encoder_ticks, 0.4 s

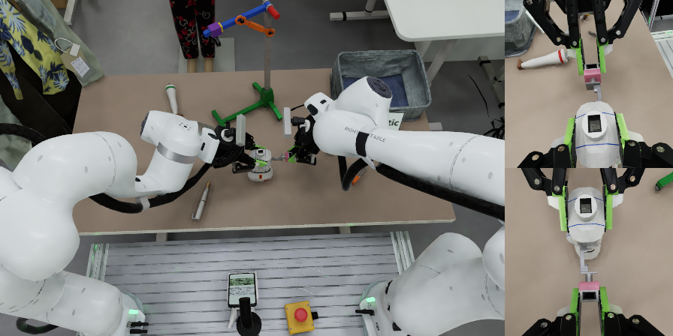R joints 48 -20 -18 -148 30 140 -82, 387 -134 122, 0 50 -87, 100 -1 -1, 22. L joints -13 0 -22 -136 -91 138 129, 388 -45 121, -1 -86 -51, -100 1 0, 41. Camera -140 -8 1093, 45 -1 -89, -4 -100 -1
2589,1826,1839,364,2395,3640,1120,22,1901,2045,1793,499,1017,3614,3515,41

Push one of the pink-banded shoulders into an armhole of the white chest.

2590,1828,1839,365,2398,3640,1119,0,1904,2047,1790,501,1019,3614,3512,1
